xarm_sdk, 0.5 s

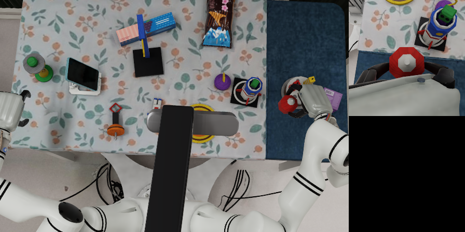R 387 -365 148, -5 49 -87, 100 9 0, 51, tips -3 67 131, -2 138 138, -12 91 82, -30 90 78, -49 95 76. L 324 443 185, 23 -29 -93, 96 -6 26, 65, tips 16 55 135, 17 138 143, 22 87 83, 39 88 76, 57 95 71. Camera 70 -19 1449, 20 1 -98, 5 -100 0
right.set_servo_cartesian([386.7, -364.5, 147.8, -179.7, -29.8, 95.3])
right.set_gripper_position(412)
right.move_thumb(-3.3, 67.0, 131.0)
right.move_index(-2.3, 137.7, 138.0)
right.move_middle(-11.7, 90.8, 82.0)
right.move_ring(-29.8, 90.2, 78.1)
right.move_little(-49.0, 95.4, 76.0)
left.set_servo_cartesian([324.0, 442.5, 184.7, 164.3, 15.2, 82.0])
left.set_gripper_position(527)
left.move_thumb(15.5, 55.3, 135.1)
left.move_index(17.2, 137.6, 142.5)
left.move_middle(21.6, 87.0, 83.3)
left.move_ring(38.6, 88.2, 76.2)
left.move_little(56.6, 94.5, 71.1)

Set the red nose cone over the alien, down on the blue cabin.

right.set_servo_cartesian([449.6, -269.9, 181.6, -180.1, -30.2, 99.9])
right.set_gripper_position(18)
right.move_thumb(-3.3, 66.9, 131.0)
left.set_servo_cartesian([324.1, 442.4, 184.9, 164.4, 15.2, 82.1])
left.set_gripper_position(549)
left.move_thumb(15.6, 56.2, 135.1)
left.move_index(17.3, 137.0, 142.5)
left.move_middle(21.5, 87.0, 83.2)
